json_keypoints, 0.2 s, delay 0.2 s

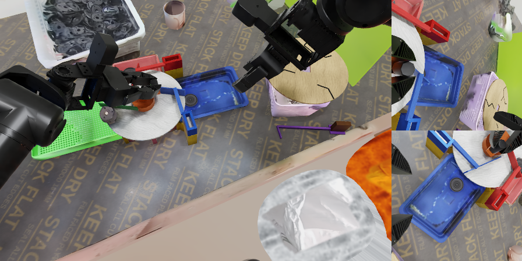R 505 -225 183, 33 26 -91, 61 -79 0, 57. L 594 -16 137, 18 -80 -57, -98 -21 -1, 21. Camera 169 21 705, 41 -15 -90, -34 -94 0
{"right": {"points": [464.8, -255.9, 291.5, 481.3, -194.9, 182.5, 528.3, -255.5, 182.6]}, "left": {"points": [572.6, 79.9, 205.3, 573.8, -20.5, 136.5, 614.2, -11.7, 136.7]}}

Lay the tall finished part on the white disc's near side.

{"right": {"points": [465.0, -256.0, 291.5, 481.1, -194.6, 182.5, 528.7, -256.1, 182.6]}, "left": {"points": [558.5, 84.2, 204.9, 569.3, -14.2, 136.3, 588.9, -10.0, 136.4]}}
